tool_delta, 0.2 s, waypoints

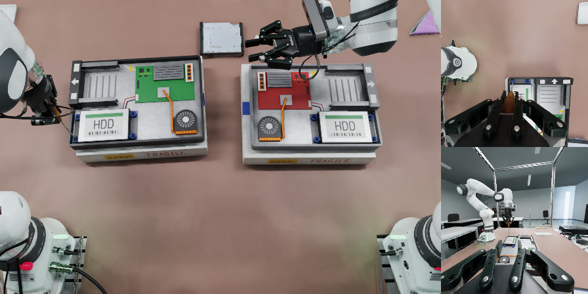R 74 741 542, -98 5 -17, -17 1 99, 39. L -424 800 391, -5 100 -2, -5 2 100, 24. Camera 1042, 0 94 35, 100 0 0

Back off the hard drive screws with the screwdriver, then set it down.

R500500499500500499501 L503503479500500500476
